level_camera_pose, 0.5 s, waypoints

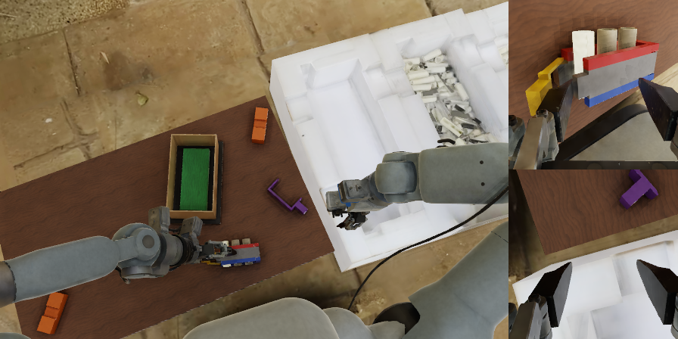R 206 1191 263, -26 97 -3, -12 0 99, 58. L -73 1218 166, 55 83 6, 82 -56 11, 56. Camera 1447, 0 95 30, 100 0 0
R551798316474597497488500599058 L482805292555583506582444511056

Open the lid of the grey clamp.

R551798316474597497487500599058 L486793292555583506582444510056
